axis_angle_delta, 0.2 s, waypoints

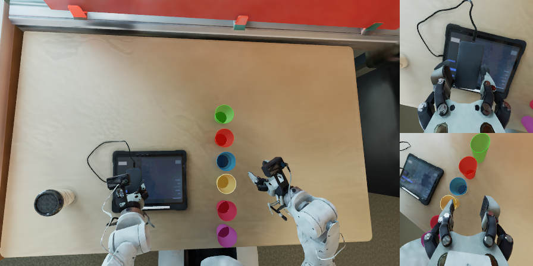R 415 -95 192, 55 45 -70, 49 -86 -17, 64. L 358 358 123, 54 14 -83, 24 -97 -1, 62. Camera 448 199 1008, 12 -10 -99, -1 -99 10

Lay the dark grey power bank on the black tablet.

right position: -0.5 3.5 -1.5; rotation: -0.04 0.84 0.53 4.7; gripper: 5.4
left position: -2.2 -5.4 -3.5; rotation: -0.69 0.38 -0.62 1.3; gripper: 3.8
